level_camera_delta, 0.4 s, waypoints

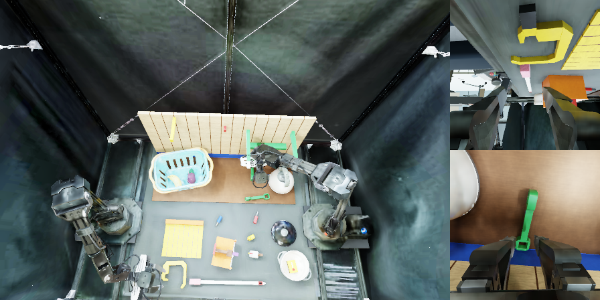R 170 1166 489, -3 100 9, -99 -2 -10, 26. L -218 1136 -9, 74 66 -8, 11 0 99, 44. Camera 1228, 2 90 44, 100 -2 0

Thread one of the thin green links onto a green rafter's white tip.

R498546504500500500501 L500500500500500500501
